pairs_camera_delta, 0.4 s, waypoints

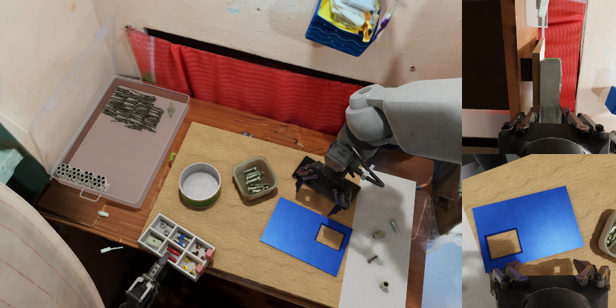R 193 114 898, -17 61 77, -76 -58 28, 89. L -141 232 846, 53 -73 43, 0 -51 -86, 30. Camera 896, 0 -51 -86

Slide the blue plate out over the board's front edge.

R: position x=+17 y=+3 z=+0 rotation rx=+0.3 ry=-3.3 rz=-13.0 grip=+1 | L: position x=+0 y=+0 z=+0 rotation rx=+0.1 ry=+0.0 rz=+0.0 grip=-30
